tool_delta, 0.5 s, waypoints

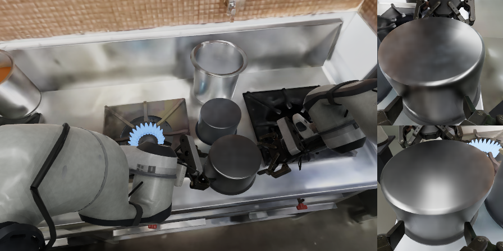R 231 760 316, -77 63 -11, -10 6 99, 87. L 75 752 290, 76 63 17, 24 -2 -97, 88. Camera 855, 0 85 52, 100 0 0

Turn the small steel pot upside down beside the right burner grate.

R516490526502505494501 L519506522499504503500
